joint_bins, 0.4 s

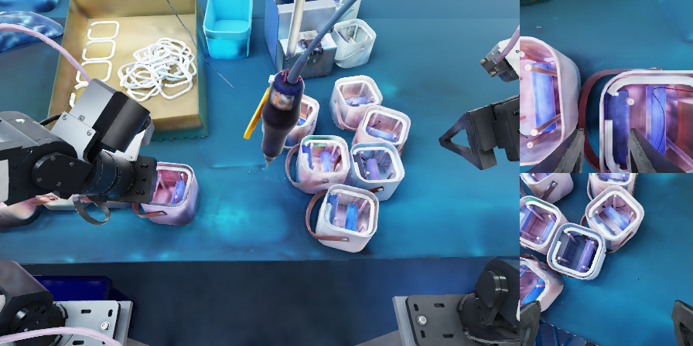R joints -6 48 51 -62 -16 -24, 211 -285 214, 52 22 -83, 38 -93 -1, 89. L joints -35 65 30 -31 -11 -25, 215 202 78, 43 -7 -90, -12 -99 1, 29. Camera -71 16 557, 53 -2 -85, -2 -100 1

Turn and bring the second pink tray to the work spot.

128 128 128 128 128 128 255 127 127 128 129 128 127 0
